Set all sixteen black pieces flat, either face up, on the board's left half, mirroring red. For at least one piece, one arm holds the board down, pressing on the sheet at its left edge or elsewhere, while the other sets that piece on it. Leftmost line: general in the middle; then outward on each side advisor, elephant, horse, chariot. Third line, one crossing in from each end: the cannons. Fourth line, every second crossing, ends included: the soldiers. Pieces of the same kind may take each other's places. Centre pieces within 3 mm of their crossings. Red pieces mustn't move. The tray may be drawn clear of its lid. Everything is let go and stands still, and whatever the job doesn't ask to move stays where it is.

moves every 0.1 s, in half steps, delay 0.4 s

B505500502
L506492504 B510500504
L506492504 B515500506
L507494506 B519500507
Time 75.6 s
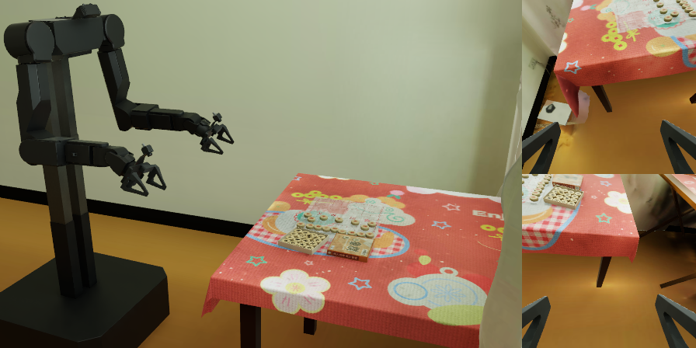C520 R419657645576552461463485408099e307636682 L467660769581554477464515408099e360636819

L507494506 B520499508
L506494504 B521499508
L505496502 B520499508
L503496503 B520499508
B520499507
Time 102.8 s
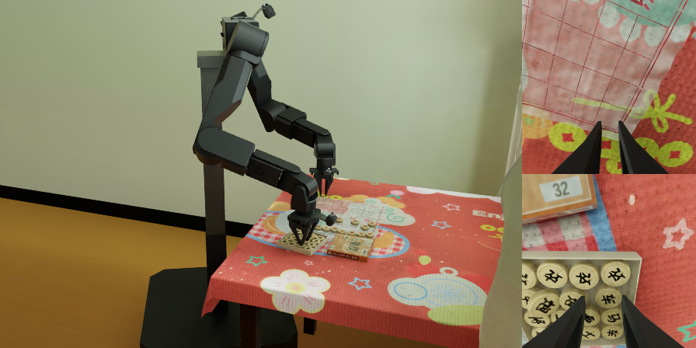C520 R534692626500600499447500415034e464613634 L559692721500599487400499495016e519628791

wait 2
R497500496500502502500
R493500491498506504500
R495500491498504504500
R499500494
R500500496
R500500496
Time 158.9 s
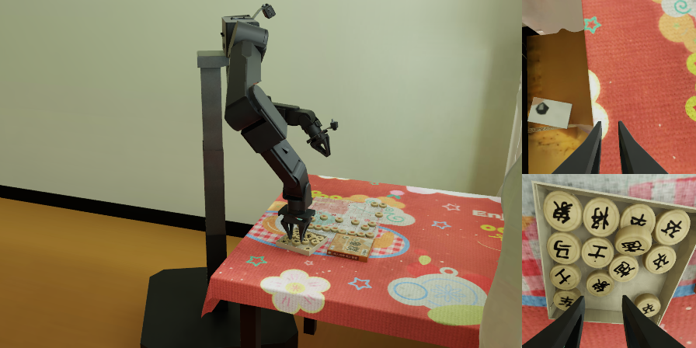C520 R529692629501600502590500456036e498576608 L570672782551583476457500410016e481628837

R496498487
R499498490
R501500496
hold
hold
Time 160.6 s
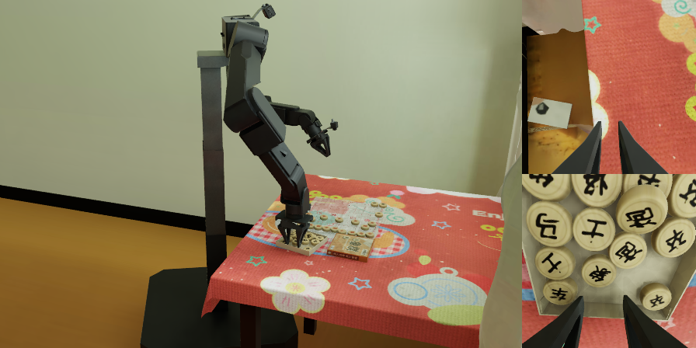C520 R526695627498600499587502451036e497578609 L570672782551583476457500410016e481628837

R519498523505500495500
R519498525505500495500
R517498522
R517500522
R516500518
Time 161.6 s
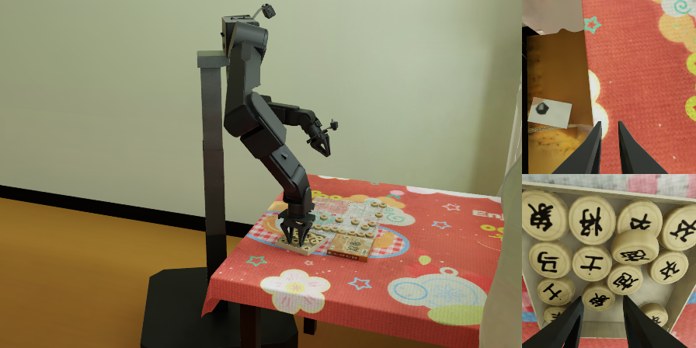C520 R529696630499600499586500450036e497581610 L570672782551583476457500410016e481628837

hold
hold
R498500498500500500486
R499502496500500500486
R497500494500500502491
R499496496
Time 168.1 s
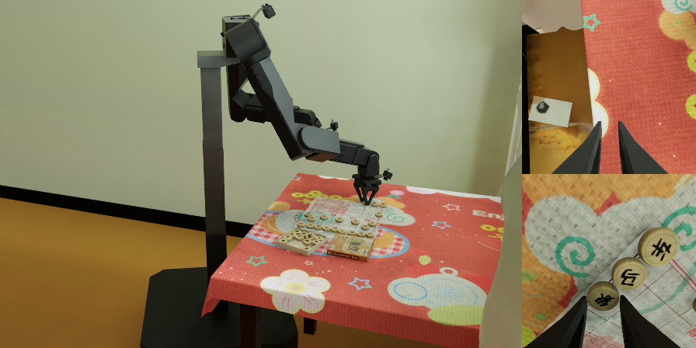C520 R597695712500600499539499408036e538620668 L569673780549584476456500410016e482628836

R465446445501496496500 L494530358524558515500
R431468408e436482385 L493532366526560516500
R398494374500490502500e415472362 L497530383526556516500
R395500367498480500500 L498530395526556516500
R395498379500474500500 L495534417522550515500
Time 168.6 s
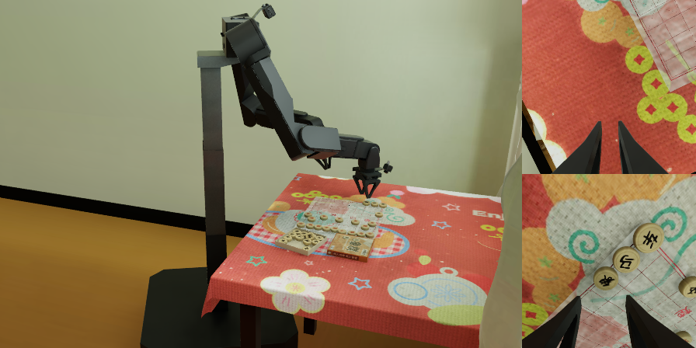C520 R597687712501600499540499408042e536619663 L566677751530591472425505434016e499630823

R396496387502468502500 L495540435522542513500
R401494378500464502495 L489550476519530511500
R402494372498462502495 L485556504515522510500
R398494372498460502500 L487546522511512506500
R394496373497458504500 L494538528510502503500
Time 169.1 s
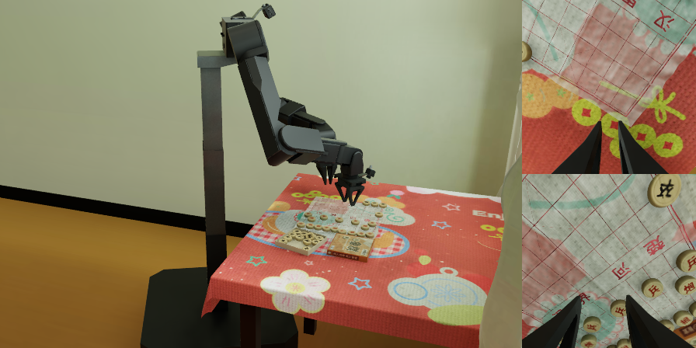C520 R575685685501600500552499415042e520610636 L563682722507598480402503480016e523625802

R397496374493458505500 L500518518
R399500378493458505500 L502512514
R405500395497460506500 L500510512
R408500399495464507500 L500510512
R427508412495472507500 L500510512e511492508
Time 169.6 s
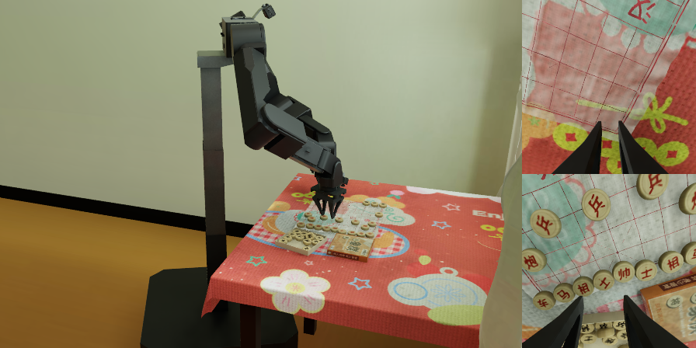C520 R554685655503600501579498438037e507588615 L559690720500599486400499494016e528622795

R434516421495478507500 L500510512e511492508
R464532453495486505500 L506506515
R477542475495492507500 L510502513
R497538492 L505502507
R505530509
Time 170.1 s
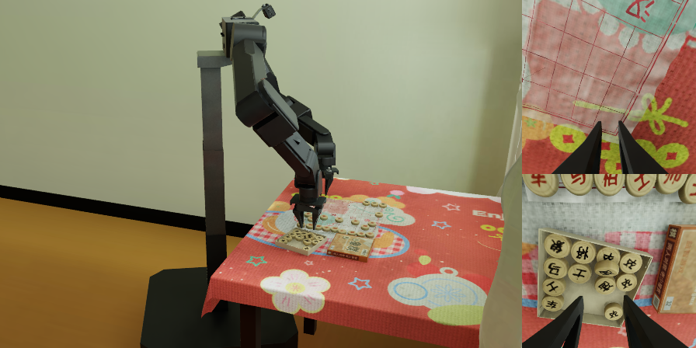C520 R537686634504600503595497470037e504573608 L558691720499599487400499495016e529622795

R502512498
R501502494
hold
hold
hold
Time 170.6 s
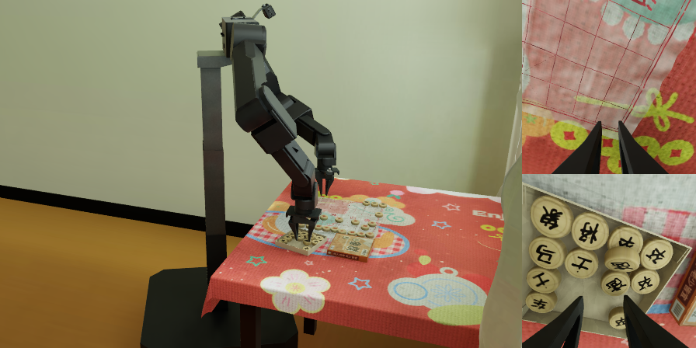C520 R535693630500600500596500473037e504577609 L560691722500599488400499494016e529621795

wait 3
R504500497498500498500
R509500493497498496500
R507500495
R504500499
hold
hold
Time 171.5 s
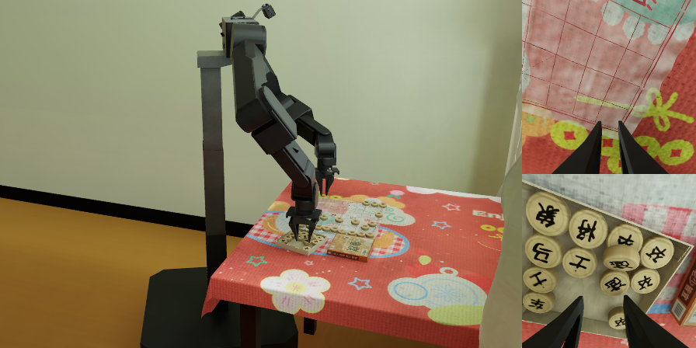C520 R535693630500600500596500474037e505577609 L560692722500599488400499494016e530621796

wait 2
R500504500
R498508502
R498514502
R498520502
R499518508
R500510512
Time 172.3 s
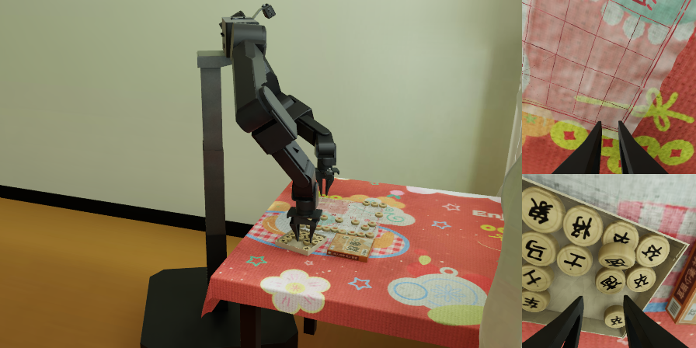C520 R535693629502600499597498474037e505577609 L560692722500599488400499494016e530621796

R498506516
R495504520
R498504528
R500502530
R500502532
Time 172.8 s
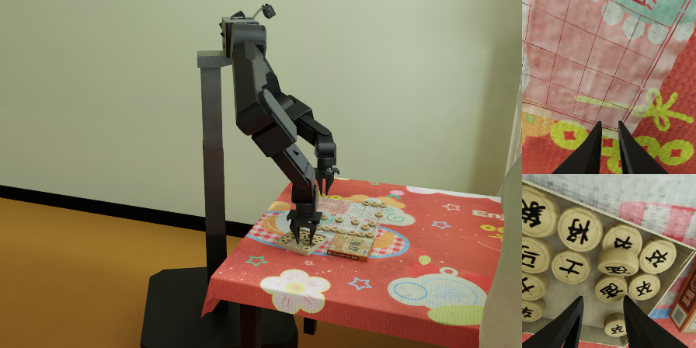C520 R536695630502600498597498474037e505579610 L560692722500599488400499494016e530621796

R503502525
R500502516
R500502514
R500502514
R500502514
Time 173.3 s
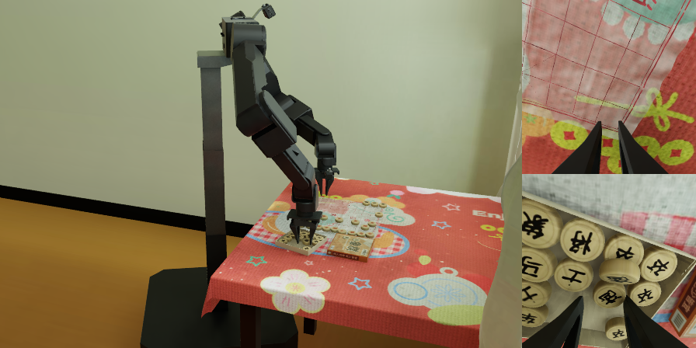C520 R536696631501600497597498474037e505580611 L560692722500599488400499494016e530621796

R500502512
R501500508
hold
hold
hold
hold
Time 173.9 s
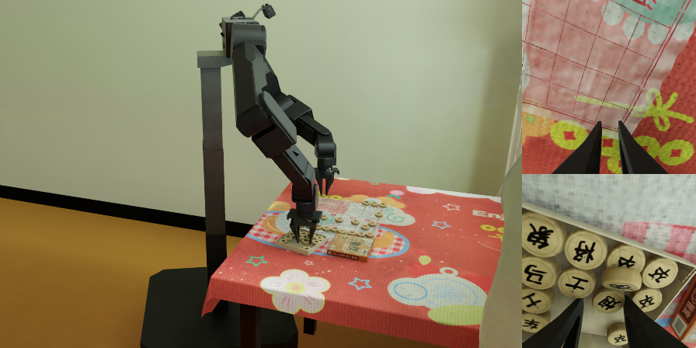C520 R536696633501600498597498474037e505581611 L560692722500599488400499494016e530621796

R501500496500500500485 L498504502
R499502494500500500485 L497508504
R499500494500500500492 L495514507
R499496492 L495516507
R499488490 L495516507
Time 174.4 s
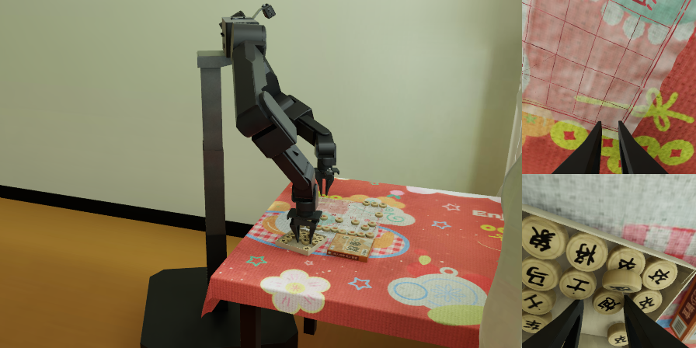C520 R536696633501600498597498474034e505581611 L560692722500599488400499494016e530621796

R499480490 L493514507
R498468488498500500506 L493514507
R495458479 L493514507
R511444495 L493512507
R524436513498504502500 L493512505
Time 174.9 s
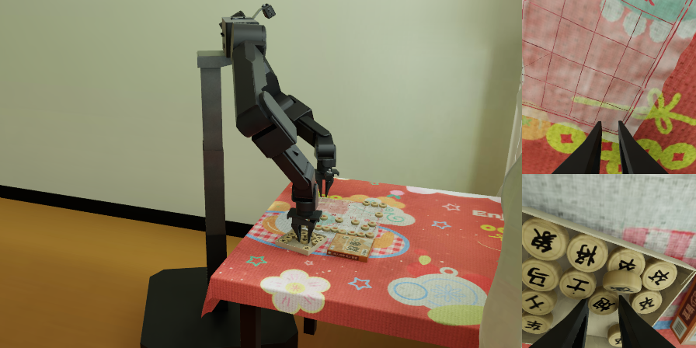C520 R536695634501600500597498474027e505580610 L559693722499599487400498494016e530621796

R565458559500516498500 L491512505
R600484586501524496500 L492512503
R623502611505538493500 L494510503e506496503
R613508611505548495500 L494508503e506496503
R607506590501558496500 L495506505
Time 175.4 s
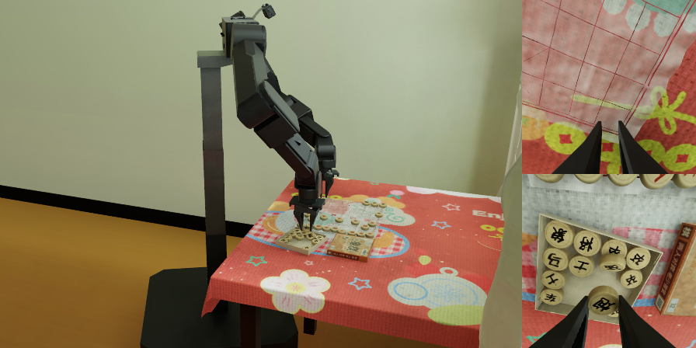C520 R539684636498600495595500468027e506577610 L560695723500599487400499494016e530621796

R610504587502564498500 L504500502
R609506595504566499500
R607506596502570498500e546598601
R599506591502570498500e549584603
R594508587502568498500
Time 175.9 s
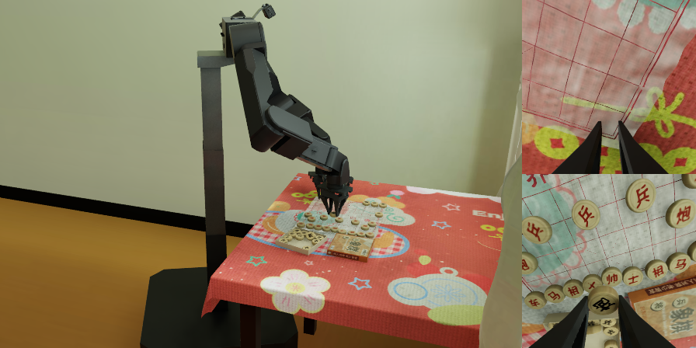C520 R564683661500600498576498435027e512594620 L558696723499599488400498494016e530621796

R584508569502562502500
R575508560502558502500
R555528541500550502500
R536546531499540504500
R511560507497528506500e526508546
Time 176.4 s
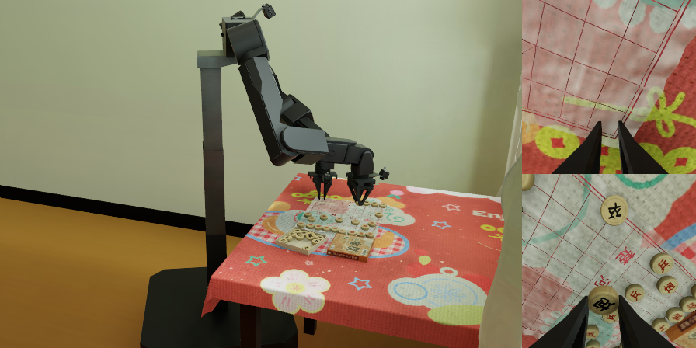C520 R590683688500600500521500402027e525615646 L558696723499599488400499494016e530621796

R499560494497518506500e517502528
R494544487496508503500 Le510494503
R494536487496504503500 Le510492503
R494522499
R495512495
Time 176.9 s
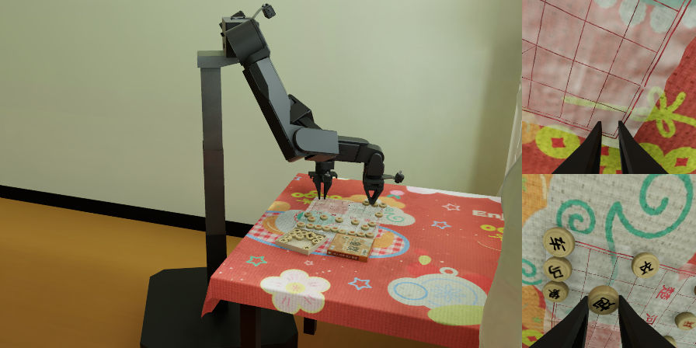C520 R600690697501600503491503400027e534620662 L558696723499599488400499494016e530621796

R497506492 L496502501
R497506492 L496502501
R497506492 L496502501
R497506492
R497506492
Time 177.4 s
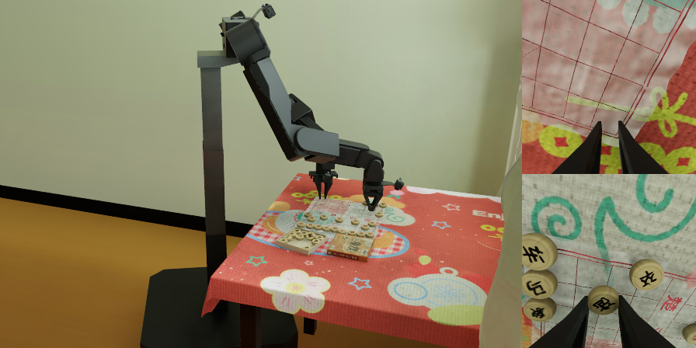C520 R600694696500600501489501401027e535620664 L559696723500599489400500494016e531620796

R499504494
R499502496
hold
hold
hold
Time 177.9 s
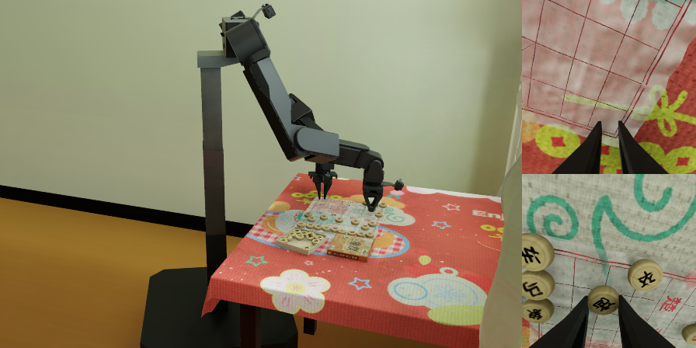C520 R600695696500600500488500401027e535620664 L558696724500599489400499494016e531620797

L502500500
hold
L502502502
L500506502
L499508504
L499506504
L499508506
L499508508
L499508508
L499508508
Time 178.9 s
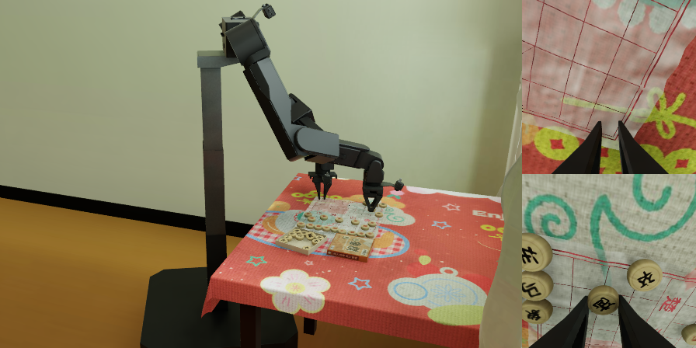C520 R599695696499600500488500401027e535620664 L558696723499599487400499495016e531620797

L499506504
L499506504
L499506504
L499506504
L499506504
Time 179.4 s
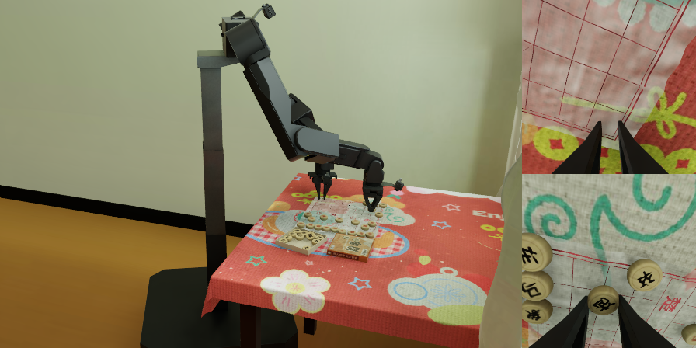C520 R599695696499600500488500401027e535620664 L558697724500599487400499495016e531620797

L499504504
L499504504
L499504504
L499506504
L499506504
L499504504
L501504504
L501504504
L501504504
L499504504
L499504504
L499504504
L499504504
L499504504
R502504500 L501504504
R502508500 L501504504
R500508500 L499504504
R502506500 L499504504
R503502504 L499504504
R501502504 L502504502
R501502504 L499504504
R501502504 L499504504
R501502504 L499504504
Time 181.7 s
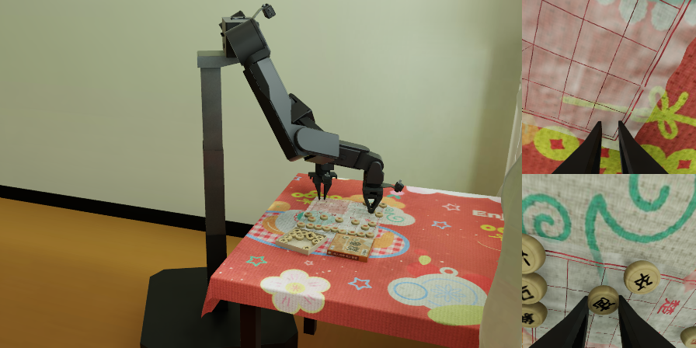C520 R599696695499600500488500401027e535620664 L558697724500599487400499495016e531620797

R499502504 L501504504
R499502504 L501504504
R499502504 L499504504
R499500504 L499504504
R498498502 L499504504
R498498502 L501504504
R498498502 L499504504
L499504504
R500496502 L499504504
R500496502 L501504504
L501504504
L499504504
L499504504
L499504504
L499504504
L501504504
L501504504
L499504504
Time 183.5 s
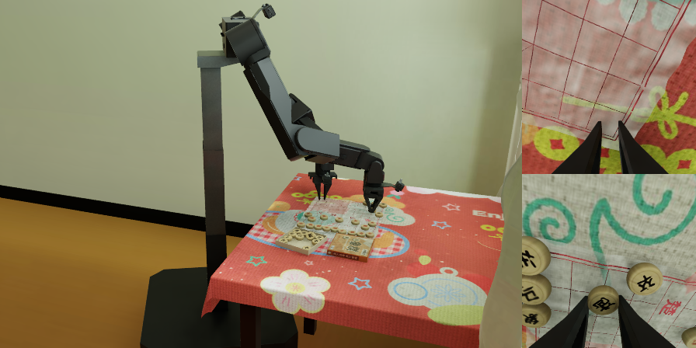C520 R600696696500600500488500401027e535620664 L558697724500599487400499495016e531620797

R496506498 L499504504
R494510499 L499504504
R494510497 L501504504
R493510495 L501504504
R494508497 L499504504
R494506497 L499504504
R494506497 L499504504
R496506499 L499504504
R498504498 L499504504
L500504502
L499504504
L499504504
R500502502 L501504504
R502500502 L501504504
L501504504
L499504504
L499504504
L499504504
L499504504
L499504504
L501504504
L501504504
R502500502500500502514 L499504504
R502500502500500502514 L499504504
R504500502500500500510 L499504504
R504496502 L501504504
R504496502 L499504504
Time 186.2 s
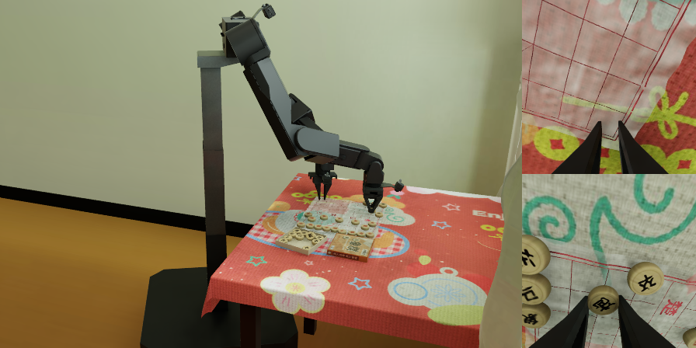C520 R600696696500600500488500401029e535620664 L558697724500599487400499495016e531620797

R504496502 L501504504
R504494501 L499504504
R506492499 L499504504
R504492497 L499504504
R505492495 L501504504
R505490495 L501504504
R507486495 L499504504
R507484495 L497498494498500500500
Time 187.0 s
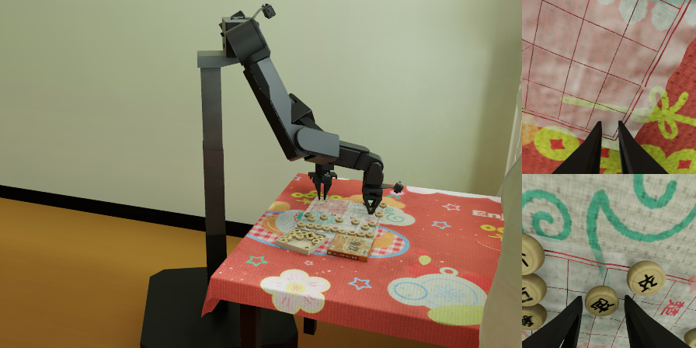C520 R599697695498600500488500401039e535620665 L558697724500599487400499495016e531620797

R505482493 L496490483496502499500
R505470491 L497478473492504497500
R504458486 L499466462489506495500
R479450463e478484439 L498454467487498494500
R449446443e455482412 L495442473487492494500
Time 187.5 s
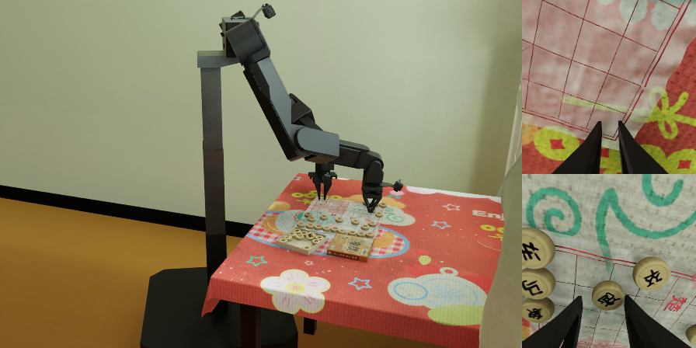C520 R599695697498600501489501401039e535620664 L558697724500599487400499495016e531620797

R407470411496500498500 L500436518481476493500
R381494406498504498500 L501434557477464493500
R369504408502512500492 L504442595473452490500
R381494404502518496492 L509446600470446486500
R392484403503522494485e384464414 L509446600470444484500
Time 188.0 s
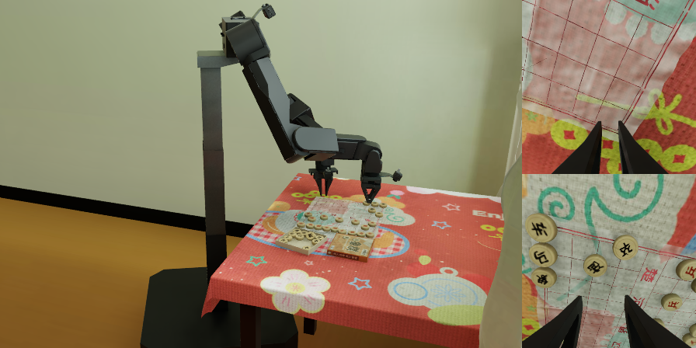C520 R594684691499600501488500401039e530618654 L560691723506599484401504490016e529621801

R388486403502524496490e381456422 L511446602470442484500
R390486401501524496494 L515446605470442482500
R393488407502528496500 L514448609472444484500
R406490419502528496500 L511450604476452487500
R417490427501528496500 L514450597477456487500
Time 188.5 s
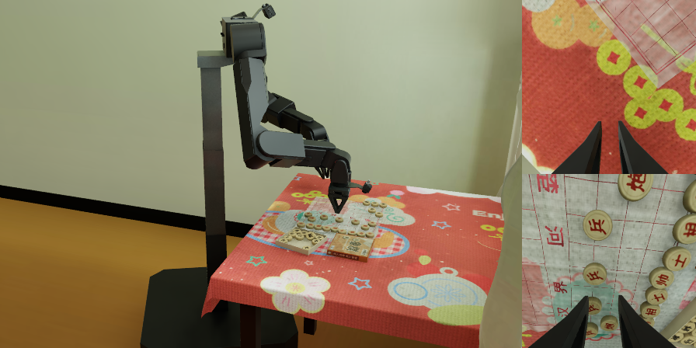C520 R564686670499600503474503403024e502614634 L564683749525594475417507444016e510625826

R434496435501524496500 L511458568483470490500
R443504442500520498500 L507466541487480492500
R472522464500516498500 L503474508489492494500
R494538485500512500500 L497478494492498497500
R501536494500508502500 L496482487494500499500
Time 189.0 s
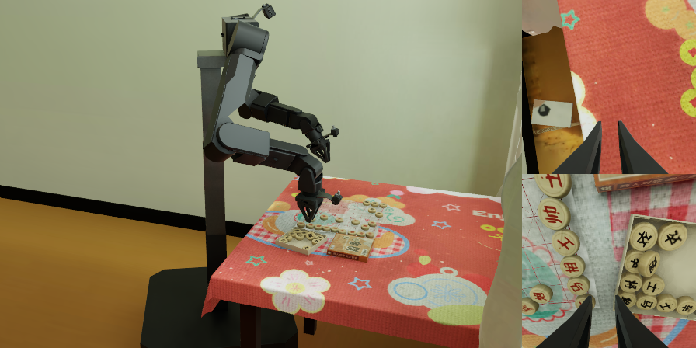C520 R539686652502600506452506412021e476607626 L569676778547585477451503413016e491624841

R513522492 L496482487494502497500
R509510493e501510508 L498482488494502497500
R502506496e497508508 L498482488494500497500
R502502496 L497486492
R505498493 L499494494
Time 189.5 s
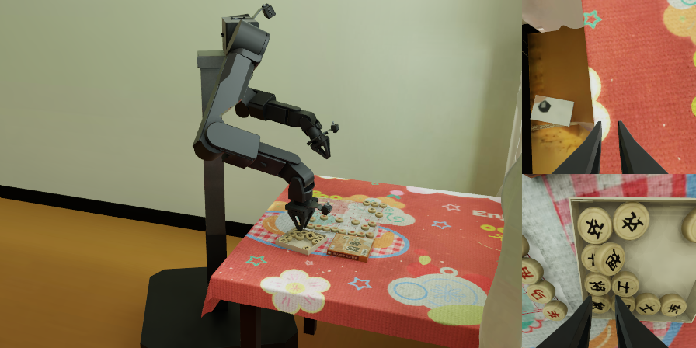C520 R534691646503600507444507418021e469607627 L570674782550584478457502410016e487624843

R505498491 L498498498
R505498491
R505498491
R507498493
R505498495
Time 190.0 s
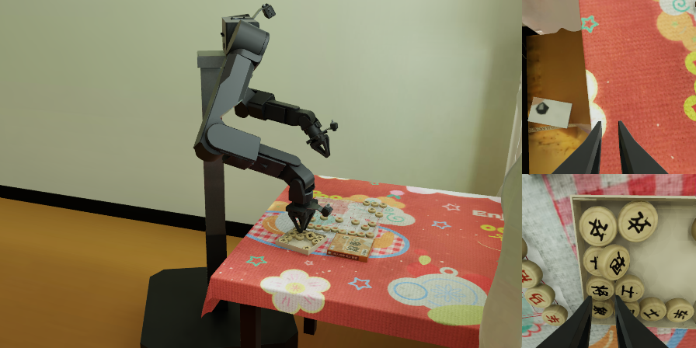C520 R534693647503600507444507417021e469608628 L569672781550583476457500410016e487624843

R504498497
hold
hold
hold
R502502500
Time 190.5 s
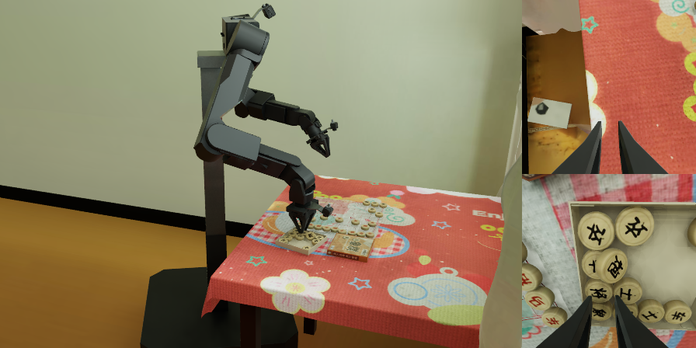C520 R535692646503600507444507418021e469608628 L569672781551583476457500410016e487624843

R506504501500502498500
R504508501
R502510502
R494512503
R492512503
R490510503
R490506503
R488504498500500502511
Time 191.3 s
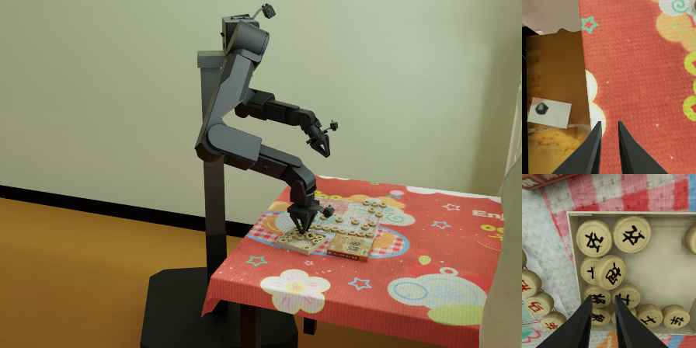C520 R536693645504600506443507418021e470608628 L569672781551583476457500410016e486624843

R485504492499500504511
R485502492499500504517
R485502490498500504511
R488502496498500504507
R490502501
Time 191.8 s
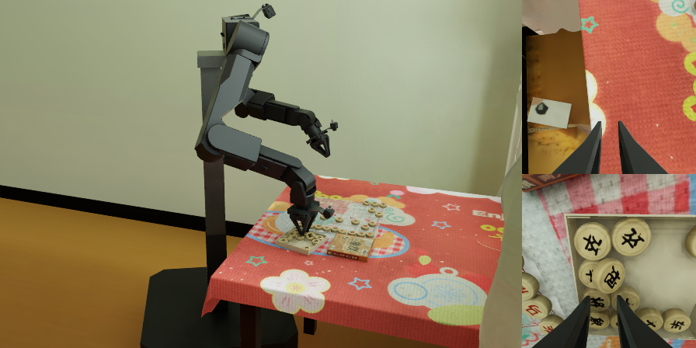C520 R536694645504600506444507418028e470609629 L569672781551583476457500410016e486624843

R496494499
R500484498
R500480498
R498476502
R487486492500498500494
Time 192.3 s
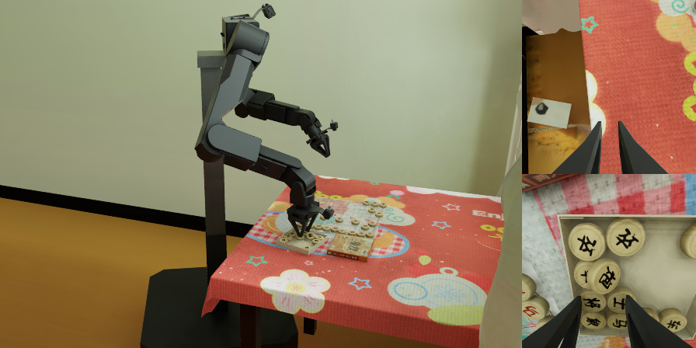C520 R536694644503600505443506418041e470608629 L569672781551583476457500410016e486624843

R479494477498498500494
R466502467496500503504
R465502471495500505507
R474508481495500505505
R478516483495500505500
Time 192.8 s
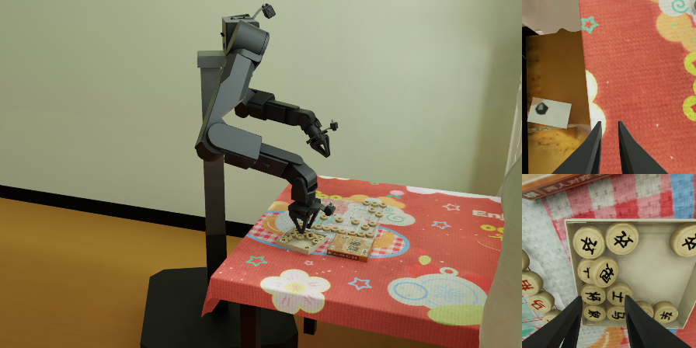C520 R536691643503600505443506418037e470607627 L569672781551583476457500410016e486624843

R481516489495500505500
R485514494497500506500
R486510500
R488508502
R492504503
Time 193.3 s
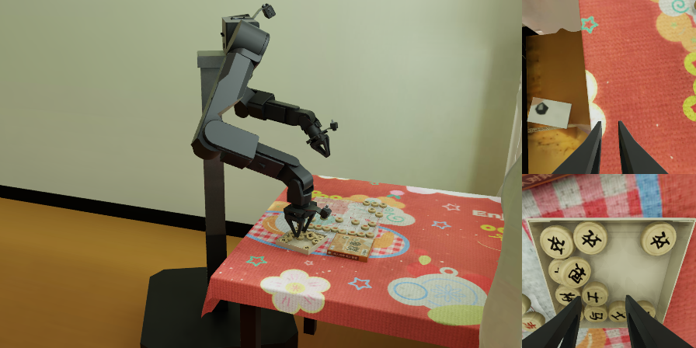C520 R532691638501600502443502418041e468605626 L569672781551583476457500410016e486624843

R492504503
R492504503
R494504503
R494502499
hold
hold
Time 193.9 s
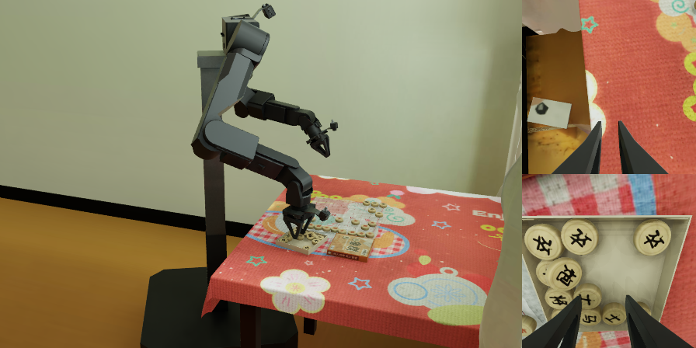C520 R531693638500600501443501418041e468605626 L569672781551583476457500410016e486624843

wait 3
R498482500
R498466498
R502454472500500500496
R510450451501504496500
R517472430499508496492
R517500434500510498495
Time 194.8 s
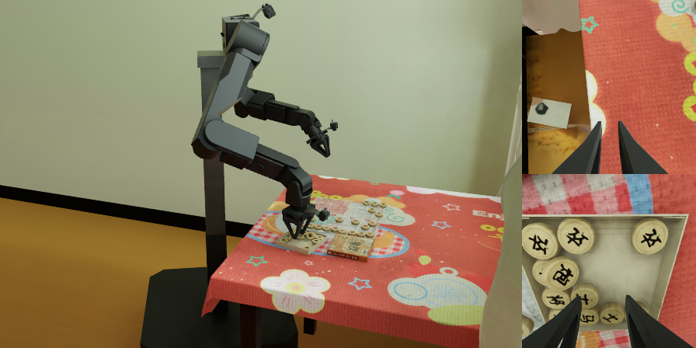C520 R530691637498600500443499418041e468603625 L569672781551583476457500410016e486624843

R509532459500514502500
R513542479498516500500
R520532503501510496500
R504530517504506501500
R498520514
